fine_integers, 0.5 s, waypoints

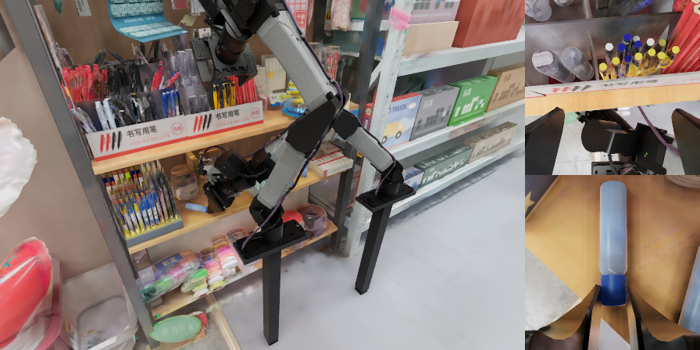R 216 338 25, 57 60 -57, 72 -69 0, 21. L 190 270 423, 82 -3 -57, -2 -100 1, 87. Camera -519 521 604, 76 -39 -53, -46 -89 -1
21562,33774,2538,-22932,-9800,-12035,2056,19047,26957,42275,27611,-218,14490,8700

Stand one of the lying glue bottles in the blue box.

19829,26846,9865,-22784,-16124,-11904,1066,19048,26954,42277,27608,-219,14491,8700
